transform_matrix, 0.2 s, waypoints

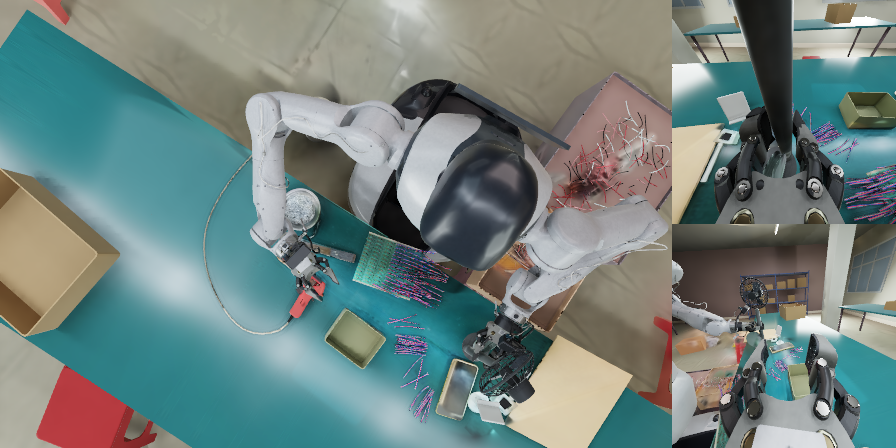R 374 -145 324, 26 92 31, 97 -26 -4, 56. L 334 322 209, 99 -3 -12, -3 -100 -1, 24. Camera 287 -180 1649, -6 -3 -100, -51 86 0
right matrix: -0.048 0.965 0.257 0.374 -0.309 -0.259 0.915 -0.145 0.950 -0.036 0.310 0.324; gripper: 0.056
left matrix: 0.124 -0.033 0.992 0.334 -0.014 -0.999 -0.032 0.322 0.992 -0.010 -0.124 0.209; gripper: 0.024

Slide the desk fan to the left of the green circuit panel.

right matrix: -0.049 0.967 0.251 0.374 -0.307 -0.253 0.917 -0.145 0.950 -0.032 0.310 0.324
left matrix: 0.136 0.083 0.987 0.312 -0.010 -0.996 0.086 0.359 0.991 -0.022 -0.135 0.180; gripper: 0.001
